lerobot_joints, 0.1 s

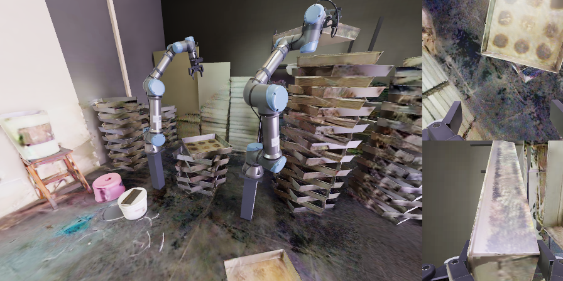R joints -122 -72 -65 -41 104 89, 312 -747 1396, 95 -30 3, 3 -1 -100, 64. L joints -116 -97 -35 -125 89 94, 358 145 1099, 21 -12 -97, -83 50 -24, 87. Camera -984 -559 1108, 85 36 -39, 39 -92 0
{"right_j1.pos": -121.6, "right_j2.pos": -72.0, "right_j3.pos": -65.1, "right_j4.pos": -40.9, "right_j5.pos": 104.2, "right_j6.pos": 89.5, "right_grip.pos": 73, "left_j1.pos": -116.5, "left_j2.pos": -96.6, "left_j3.pos": -34.5, "left_j4.pos": -124.9, "left_j5.pos": 89.1, "left_j6.pos": 93.6, "left_grip.pos": 100}

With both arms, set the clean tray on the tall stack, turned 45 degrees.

{"right_j1.pos": -124.6, "right_j2.pos": -71.2, "right_j3.pos": -67.2, "right_j4.pos": -38.7, "right_j5.pos": 105.7, "right_j6.pos": 89.6, "right_grip.pos": 26, "left_j1.pos": -116.5, "left_j2.pos": -96.6, "left_j3.pos": -34.5, "left_j4.pos": -124.9, "left_j5.pos": 89.1, "left_j6.pos": 93.6, "left_grip.pos": 100}
